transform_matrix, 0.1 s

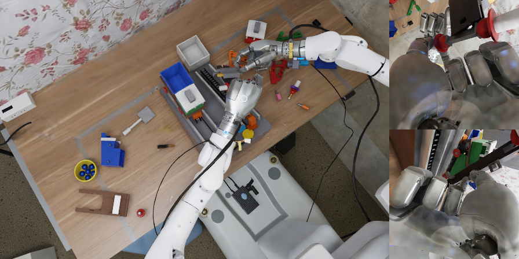R 557 -114 230, -15 95 -27, -74 7 67, 6, tips -55 -154 232, -54 -167 232, -29 -143 139, -8 -143 134, 11 -149 126. L 479 -109 273, 48 -54 -69, 54 -44 72, 11, tips -59 157 217, -60 178 219, -33 153 124, -12 156 120, 8 161 112. Camera 275 271 1205, 20 -14 -97, -58 -81 0
right matrix: -0.660 -0.736 -0.150 0.557 -0.297 0.072 0.952 -0.114 -0.690 0.673 -0.266 0.230; gripper: 0.006; thumb: -0.055 -0.154 0.232; index: -0.054 -0.167 0.232; middle: -0.029 -0.143 0.139; ring: -0.008 -0.143 0.134; little: 0.011 -0.149 0.126
left matrix: 0.685 0.543 0.484 0.479 0.724 -0.435 -0.536 -0.109 -0.080 0.718 -0.692 0.273; gripper: 0.011; thumb: -0.059 0.157 0.217; index: -0.060 0.178 0.219; middle: -0.033 0.153 0.124; ring: -0.012 0.156 0.120; little: 0.008 0.161 0.112

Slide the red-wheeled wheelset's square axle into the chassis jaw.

right matrix: -0.654 -0.739 -0.159 0.555 -0.296 0.057 0.953 -0.109 -0.696 0.671 -0.256 0.235; gripper: 0.000; thumb: -0.054 -0.154 0.231
left matrix: 0.677 0.556 0.481 0.486 0.731 -0.435 -0.526 -0.105 -0.084 0.708 -0.701 0.266; gripper: 0.000; thumb: -0.059 0.156 0.217
